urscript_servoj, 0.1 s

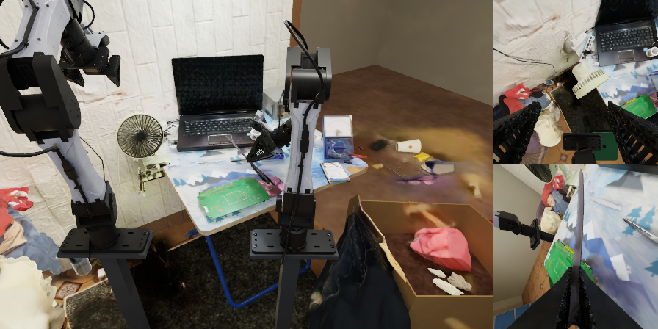R joints -7 110 66 -70 -50 -67, 268 -127 81, -17 79 -59, 68 -34 -65, 11. L joints 11 77 99 -84 6 10, 275 270 317, 47 0 -88, 0 -100 0, 94. Camera -518 -122 625, 81 1 -59, 1 -100 0
servoj([-0.1147, 1.9232, 1.1537, -1.2224, -0.8774, -1.1699]) # right
rq_move(224) # right
servoj([0.1993, 1.3429, 1.7315, -1.4705, 0.0988, 0.1727]) # left
rq_move(0) # left

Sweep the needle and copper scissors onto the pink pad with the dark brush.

servoj([-0.1137, 1.9127, 1.1540, -1.2677, -0.8838, -1.1582]) # right
rq_move(255) # right
